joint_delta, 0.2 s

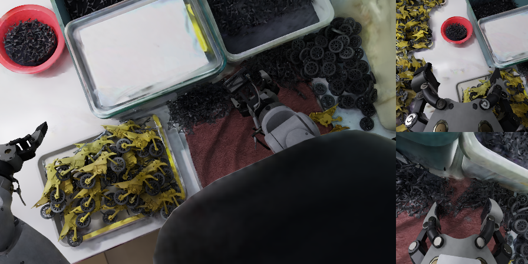R joints -99 -67 69 -116 -91 13 48, 386 -196 32, 72 2 -69, 26 -94 24, 99. L joints 83 -85 -118 -118 60 -35 -69, 457 348 211, 80 -22 -56, -27 -96 -1, 121. Camera 194 29 944, 14 -6 -99, -37 -93 0

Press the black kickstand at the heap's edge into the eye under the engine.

R500507501501508487493501
